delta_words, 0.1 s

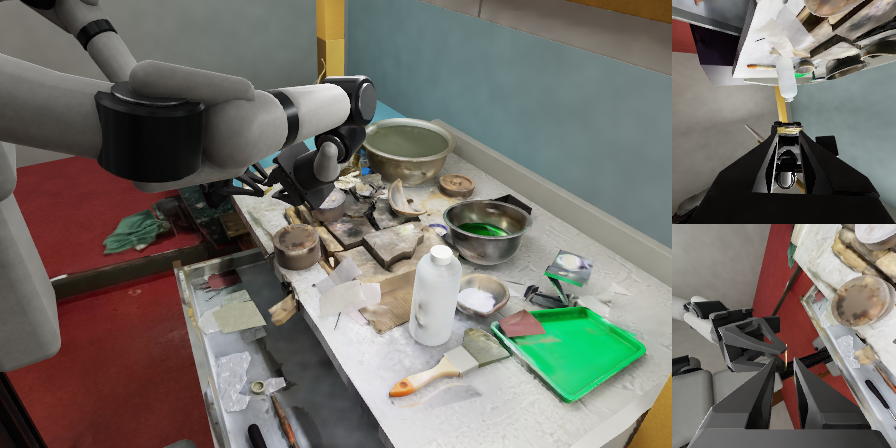R -105 427 723, -68 56 47, 57 81 -15, 22. L -124 431 733, 86 34 -39, 46 -15 87, 26. Camera 839, 0 57 82, 100 0 0

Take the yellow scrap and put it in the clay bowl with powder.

R left 1 down 2 near 1 tipaway 0 L right 0 tipaway 0 close 2
